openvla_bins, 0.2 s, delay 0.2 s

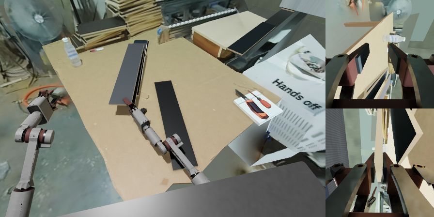R -187 -36 793, -59 -64 50, 1 61 79, 10. L -536 -61 755, -29 -46 84, -11 -86 -50, 37. Base. Head -12 52. Camera 696, 0 -62 -78

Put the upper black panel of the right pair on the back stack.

127 136 135 125 128 127 0 128 128 128 128 128 128 119 128 128 128 128 128
